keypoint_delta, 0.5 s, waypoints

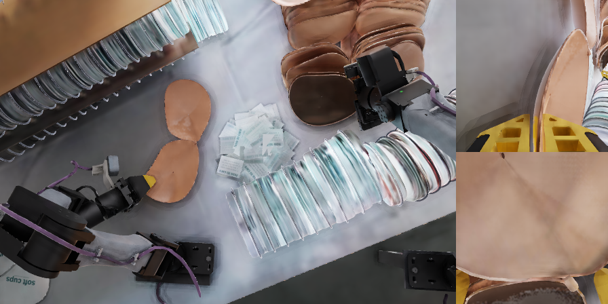R 150 890 328, -19 89 42, 25 45 -85, 92. L -353 902 138, 66 53 54, 54 -83 15, 5. Camera 932, -17 96 22, 98 17 0

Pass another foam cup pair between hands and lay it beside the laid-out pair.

R500500501510514472491484531 L500500500511483503489517497
